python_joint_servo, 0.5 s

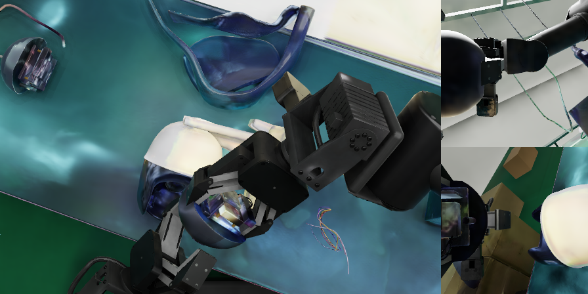R joints -26 -31 57 -106 -173 24 -71, 227 68 225, -46 69 -56, -44 -72 -53, 70. L joints 36 27 -25 -103 -113 19 57, 226 74 221, 61 -67 42, 66 14 -74, 107. Camera 175 61 920, 19 0 -98, -1 -100 0
right.servo_j([-0.461, -0.549, 0.992, -1.849, -3.028, 0.411, -1.239])
right.gripper.move(0.070)
left.servo_j([0.634, 0.472, -0.442, -1.802, -1.971, 0.329, 0.990])
left.gripper.move(0.107)

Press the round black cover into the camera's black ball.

right.servo_j([-0.461, -0.549, 0.991, -1.849, -3.028, 0.412, -1.239])
right.gripper.move(0.029)
left.servo_j([0.620, 0.463, -0.453, -1.819, -1.984, 0.320, 0.959])
left.gripper.move(0.066)
